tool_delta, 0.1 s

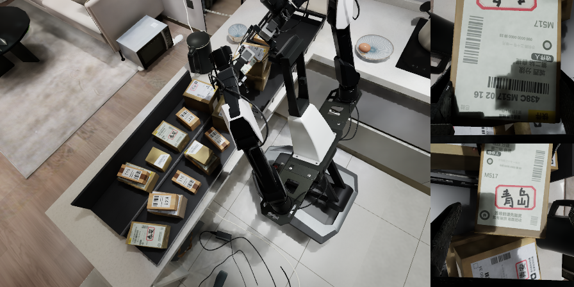R 83 637 704, -67 66 -35, -72 -46 51, 101. L 12 681 649, 15 65 75, 72 44 -53, 77. Camera 929, -10 90 42, 99 11 0

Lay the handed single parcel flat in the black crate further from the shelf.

R500501501499500500501 L501498498501501499460
